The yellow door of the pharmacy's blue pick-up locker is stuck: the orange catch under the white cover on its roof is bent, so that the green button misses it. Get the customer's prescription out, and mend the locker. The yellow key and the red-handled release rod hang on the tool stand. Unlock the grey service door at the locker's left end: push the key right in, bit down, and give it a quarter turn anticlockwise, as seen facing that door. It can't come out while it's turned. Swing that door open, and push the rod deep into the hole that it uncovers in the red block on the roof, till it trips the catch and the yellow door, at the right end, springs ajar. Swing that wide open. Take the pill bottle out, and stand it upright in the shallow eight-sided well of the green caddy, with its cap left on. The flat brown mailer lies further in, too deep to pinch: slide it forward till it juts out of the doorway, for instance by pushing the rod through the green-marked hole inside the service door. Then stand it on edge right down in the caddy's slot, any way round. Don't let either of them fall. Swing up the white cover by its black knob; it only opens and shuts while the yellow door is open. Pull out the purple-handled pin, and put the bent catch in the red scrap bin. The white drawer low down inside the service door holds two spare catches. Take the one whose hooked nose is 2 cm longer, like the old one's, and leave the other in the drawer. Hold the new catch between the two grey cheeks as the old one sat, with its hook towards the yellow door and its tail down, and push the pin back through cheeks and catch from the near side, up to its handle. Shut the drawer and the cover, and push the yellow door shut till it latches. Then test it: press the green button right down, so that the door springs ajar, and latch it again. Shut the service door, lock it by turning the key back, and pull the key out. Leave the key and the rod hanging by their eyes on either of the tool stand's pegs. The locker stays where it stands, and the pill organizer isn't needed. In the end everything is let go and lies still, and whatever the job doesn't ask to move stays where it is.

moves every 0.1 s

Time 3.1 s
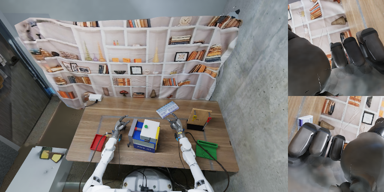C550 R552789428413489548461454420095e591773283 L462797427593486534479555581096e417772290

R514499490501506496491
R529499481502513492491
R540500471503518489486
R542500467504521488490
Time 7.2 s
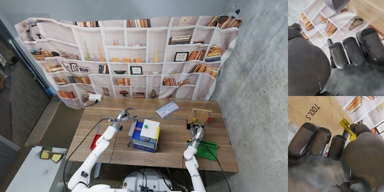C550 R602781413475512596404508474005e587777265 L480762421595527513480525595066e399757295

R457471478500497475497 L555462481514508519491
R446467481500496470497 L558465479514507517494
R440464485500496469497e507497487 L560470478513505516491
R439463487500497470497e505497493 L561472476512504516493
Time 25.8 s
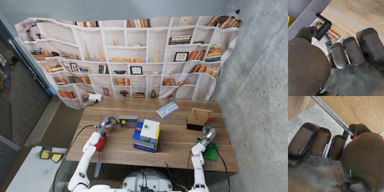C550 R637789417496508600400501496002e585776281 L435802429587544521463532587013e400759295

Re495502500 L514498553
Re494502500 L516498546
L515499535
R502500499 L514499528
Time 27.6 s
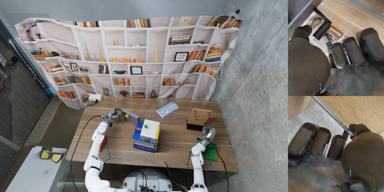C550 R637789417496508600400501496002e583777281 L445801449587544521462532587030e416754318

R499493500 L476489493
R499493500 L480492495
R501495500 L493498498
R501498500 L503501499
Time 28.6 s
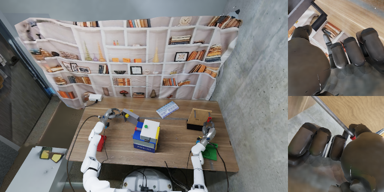C550 R636788417496508600400501496002e583777279 L440798448587544521462533587030e411754315

R499499490 L499470478502502499500
R499500486 L500458468504503500500
R499501486 L505457463504503500500
R494498481500500498500 L514457461505503501500
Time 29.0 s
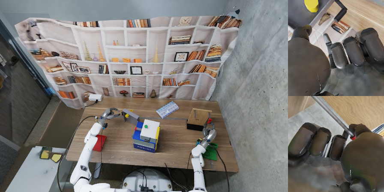C550 R635787412496508600400501496002e583778274 L441781436589542521466529589030e399755300

R489495477499499497500 L520459461505503501500
R470489483499497490500 L529461463505503501500
R456483491499496483500 L533463465505503501500
R443480497499494479500 L539465468505502501500
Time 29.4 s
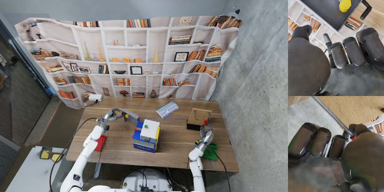C550 R623781407495511599402519493002e583779265 L451765422589540521468522592030e392753287

R439479497498494478500 L542467471506502502500
R437479497498494478500e494502486 L548469473506502501500
R437478496499494478500e493502488 L550470476505502501500
R440479496499494479500 L553472479504502502505
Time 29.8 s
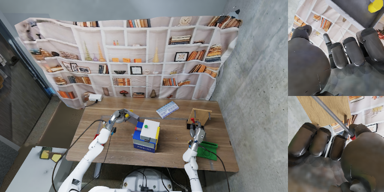C550 R598772407492517598414549484002e583779260 L469754412589541523469515594031e390752283

R440478496499494479500 L555472481504502502505
R438477496499494478500 L555472482504503501500
R437477496499494478500 L553471483504504501500
R437477496498494478500 L545475486503504502500
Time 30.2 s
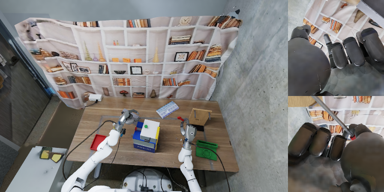C550 R575763407491523597436573477002e585778259 L489745405588542521472511595034e393754288

R437477495498494478500 L539476488502504502500
R438476495499494478500 L521484494
R438475495500494479500 L508490498
R438474496499493479500 L500497501
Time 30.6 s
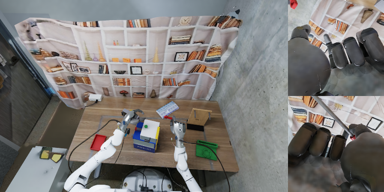C550 R551754406493530595465588470002e589777261 L497741402588543519475510596034e395755292

R437474496499493478500
R438473495500494478500 L499498501
R438473495500494479500 L499498501
R446476496500494482500 L500498500
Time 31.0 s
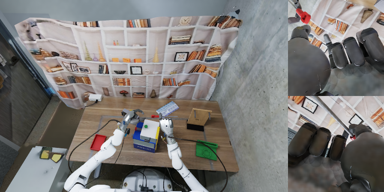C550 R527745406496535594496594465002e592775270 L497740402588543519474510596034e395755292

R454478496500495484500
R474487498500497491500
R490493498501498498500
hold
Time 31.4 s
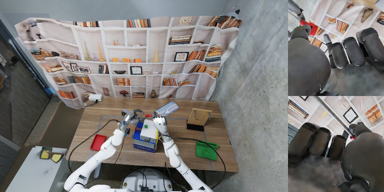C550 R518740406496535594507593465002e593774276 L497740402588543519475509596034e395755293

R499502500
R499502500
R500502500
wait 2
L511499501503499502500
L522498502505499503500
L529499499503501501500
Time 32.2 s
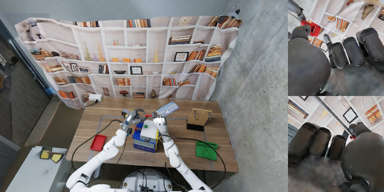C550 R518740406496535593507593465002e593774276 L501740403587544523472504596034e398756295

L526500500502501500500
L522500502
L521501503
L512501502499500500464
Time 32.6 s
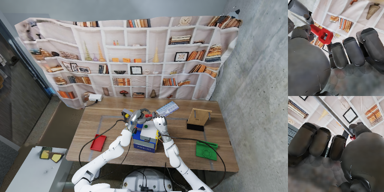C550 R518740406496535593507593465002e593774276 L509739403587544523473503596024e402758300

L505500501499500500464
L501501501500500500489
L500500501500500500489
L500500500500500500489
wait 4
R499500500500500500528
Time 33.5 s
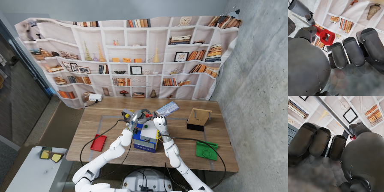C550 R518740406496535593507593465006e593774276 L510739403587544523473503596014e403758301

R499500500500500500528
R499500500500500500515
hold
hold
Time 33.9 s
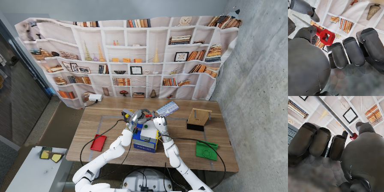C550 R518740406496535593507593465025e593774276 L510739403587544523473503596014e403758301

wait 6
R502495486
R503490473
R506488461499499503500 L487502500499501500490
R509490456499499505500 L474503499
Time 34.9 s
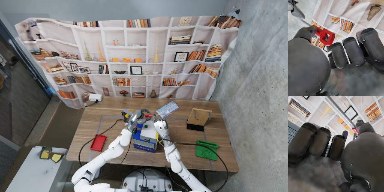C550 R519737395495536593505593464025e596772268 L507739402587544522474504597014e401757299

R521506457495497516513 L457510503496503500490
R530522460491495526513 L450516504494506499490
R538538464487498530518 L438519508494504499490
R538544465486500532513 L434521507494504499490
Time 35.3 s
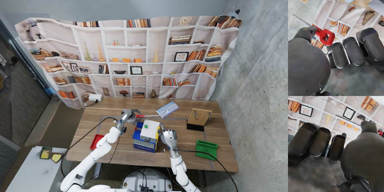C550 R530745379474540588472584454046e600768246 L489744404590543510484511598014e391751290

R534549469486502533517 L433524507494503498490
R531551472486504533513 L433524508494502496490
R528555475487505534517 L436528506495501496490
R525557476488506534513 L437529506496501496490
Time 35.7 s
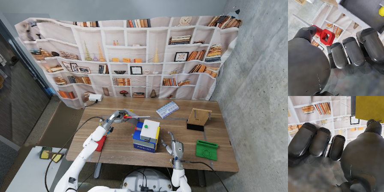C550 R540764368458536584434552445069e593765227 L465752407592538503489519598014e387747284

R522560478488507533518 L440534504495502497490
R520560479488507533514 L442537503495503499490
R516554482488505529514 L448540500496505503490
R513547484488504524510 L452541498497507507490
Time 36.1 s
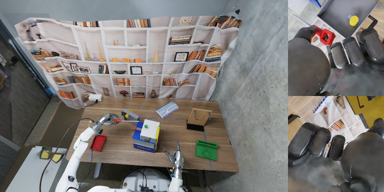C550 R547784361451527583417513446089e585764219 L446765407592539495495524597014e388748285

R508525491494502512500e485498488 L462538497497507511490
R503509497498501503500e487500492 L470533497498507512490
R503501500 L485516498499504507490
R502500500 L495503502
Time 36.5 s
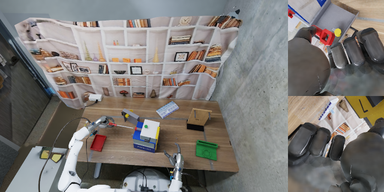C550 R548790359449526582415500448093e581764216 L434778406585551486501527596014e390748292

hold
hold
hold
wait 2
L503500500
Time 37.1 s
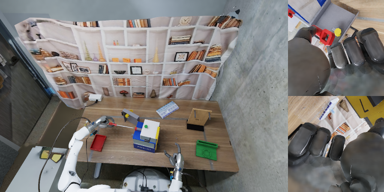C550 R549790359450526582415500448093e581764216 L434778406585551486500526596014e390747292

L506499500500502500490
L507500499
L508500500500502501490
L508500499
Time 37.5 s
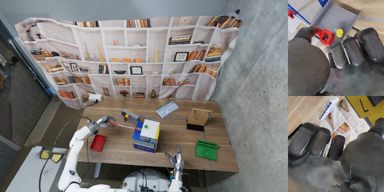C550 R549790359450526582415500448093e581764216 L436777406584551484502527596014e390747293

L508499499
L504499498
L501501496
L500500496
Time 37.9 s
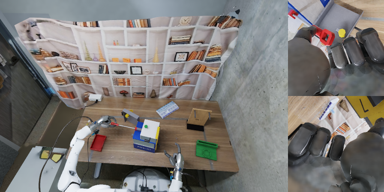C550 R549790359450526582415500448093e581764216 L438777405584552483503526596014e389747292

L500499497
L502500498
L505501499
L505502499
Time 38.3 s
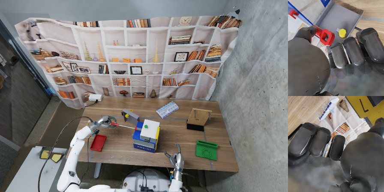C550 R549790359450526582415500448093e581764216 L439776405584552484503526596014e389747291

L502502499
L501502499
L501502499
L501502499
L501502499
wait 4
L501503501500501498490
L502505503499503497490
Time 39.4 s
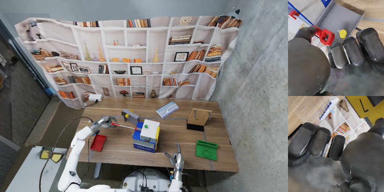C550 R549790359450526582415500448093e581764216 L439778405585550482504527596014e390748292

L503505505499504496490
L503503507500503496490
L503502507500503496490
L503501506500502496490
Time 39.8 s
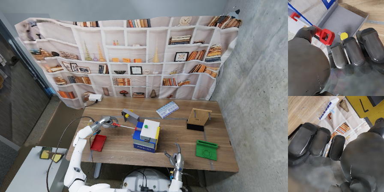C550 R549790359450526582415500448093e581764216 L441780406586546477510528595014e395751298

L506499504
L510497501
L514497499
L515498497
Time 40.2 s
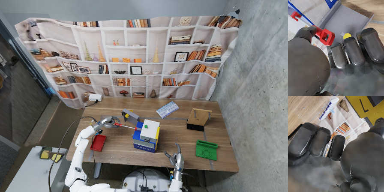C550 R549790359450526582415500448093e581764216 L446780406587544477511528595014e395752298

L516498496
L517499496
L516499496
L515499496
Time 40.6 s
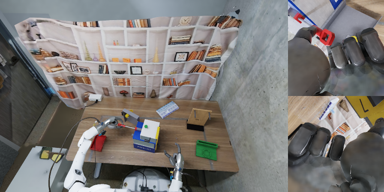C550 R549790359450526582415500448093e581764216 L453780404587544477511527595014e395753295

L514499496
L514499497
L513499497
L512499497
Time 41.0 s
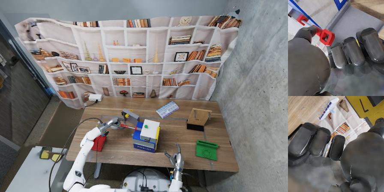C550 R549790359450526582415500448093e581764216 L458780403587544477511527596014e394753293

L512499497
L511500497
L511500498
L511500498
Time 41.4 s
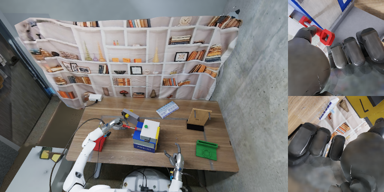C550 R549790359450526582415500448093e581764216 L463780401587544477511527596014e394754291

L510499498
L510500498
L510500498
L510500498
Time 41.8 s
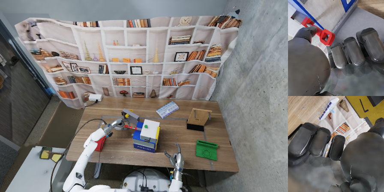C550 R549790359450526582415500448093e581764216 L467780400587545477511527596014e394754291

L510500498
L510500498
L508501499
L506502500
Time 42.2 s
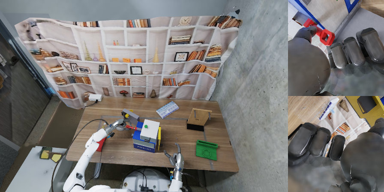C550 R549790359450526582415500448093e581764216 L470780400587544477511527596014e394755290

L503502501
L501501501
hold
hold
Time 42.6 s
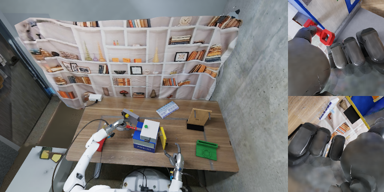C550 R549790359450526582415500448093e580765216 L470780400587544477511527596014e395755290

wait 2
R495500514 L497501501
R490500529 L494501502500498501490
R491498537 L490501502
R496498537 L487501503
